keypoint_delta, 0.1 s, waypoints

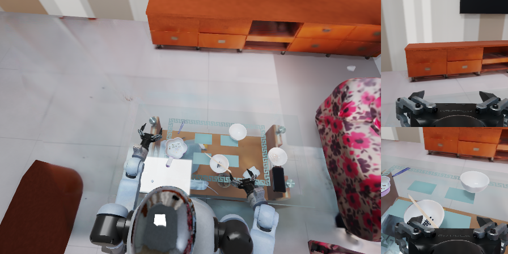R 293 1072 234, -19 58 79, 97 1 22, 102. L -202 1060 511, 24 24 94, 97 1 -25, 103. Camera 1226, 2 90 43, 100 -2 0

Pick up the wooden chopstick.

R496510513507503490457502499
